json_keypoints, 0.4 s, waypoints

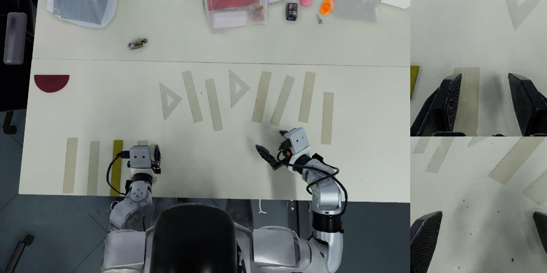R 232 -202 46, 60 52 -61, 46 -85 -27, 84. L 218 140 29, 78 -1 -62, -1 -100 -1, 44. Camera 135 -2 857, 14 -2 -99, -2 -100 2
{"right": {"points": [160.0, -264.3, 118.6, 208.1, -158.0, 59.5, 256.1, -246.0, 31.8]}, "left": {"points": [123.5, 140.7, 103.1, 217.1, 107.8, 28.3, 218.0, 172.0, 28.8]}}

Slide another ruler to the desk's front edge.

{"right": {"points": [160.0, -264.3, 118.7, 208.1, -158.0, 59.6, 256.0, -245.9, 31.8]}, "left": {"points": [224.7, 63.0, 122.6, 315.7, 39.7, 41.2, 309.0, 104.1, 41.1]}}
